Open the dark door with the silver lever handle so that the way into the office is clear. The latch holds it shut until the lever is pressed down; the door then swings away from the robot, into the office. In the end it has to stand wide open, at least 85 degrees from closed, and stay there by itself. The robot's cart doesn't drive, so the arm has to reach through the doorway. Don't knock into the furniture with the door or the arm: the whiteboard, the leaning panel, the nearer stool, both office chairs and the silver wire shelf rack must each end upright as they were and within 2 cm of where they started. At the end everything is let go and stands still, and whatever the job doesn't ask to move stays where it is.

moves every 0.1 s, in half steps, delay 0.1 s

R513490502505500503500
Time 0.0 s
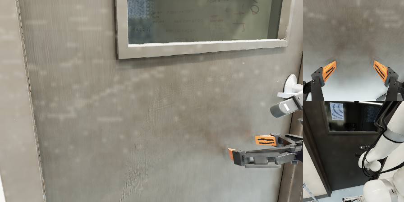C516 R564579412446530579582500557141

R525480504510500507500
R548460511520502515460
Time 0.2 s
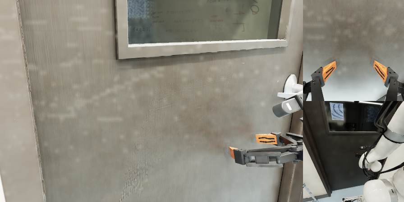C516 R565577413445527579582499557141

R564440519528502519460
R570426522533502524460
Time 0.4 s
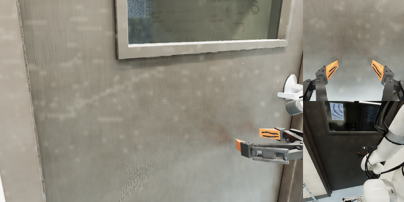C516 R570571414444515581582499557120

R568412526534502526460
R555406519533502524460
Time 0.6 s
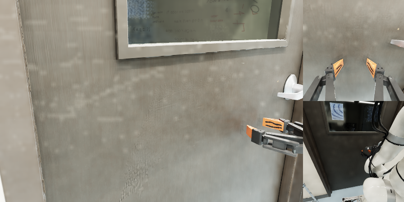C516 R577561416443499582582500557091

R545398512531502523460
R529404501527500518460
